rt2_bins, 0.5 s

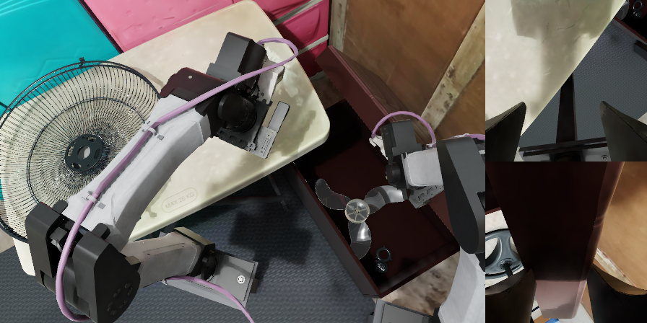R 310 -207 634, 36 -40 -84, 61 -58 54, 48. L 247 184 843, 33 -6 -94, -20 -98 -1, 77. Camera -1 2 1473, 30 26 -92, 30 -94 -17

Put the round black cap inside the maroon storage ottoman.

0 127 129 127 126 126 128 130 132 134 137 126 125 137 31
